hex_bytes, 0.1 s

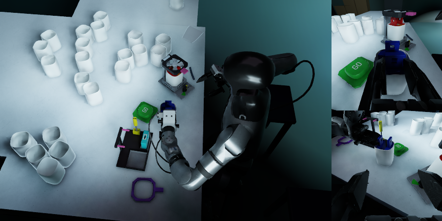R 165 953 766, -87 37 -32, -34 1 94, 79. L 16 990 671, 0 17 98, 100 1 0, 28. Camera 1090, 0 83 56, 100 0 0

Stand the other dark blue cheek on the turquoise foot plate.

8008008008008008000028077FB7F37CF80A80BCB4
